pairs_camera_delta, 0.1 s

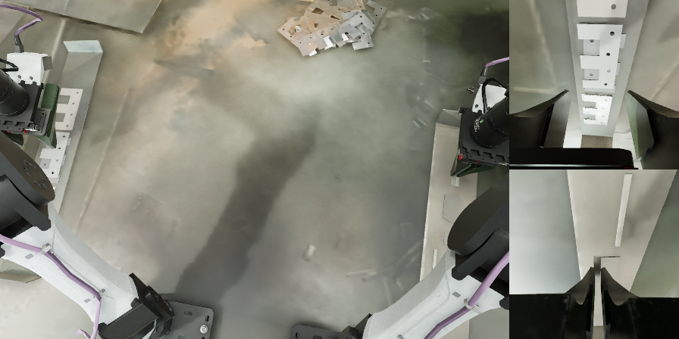R 387 -2 678, 3 30 95, 97 22 -10, 6. L -420 -59 685, -5 26 96, 100 9 3, 60. Camera 696, 0 -34 -94

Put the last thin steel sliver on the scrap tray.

R: position x=+0 y=+0 z=+2 rotation rx=+0.2 ry=-0.3 rz=+0.2 grip=-6 | L: grip=+1
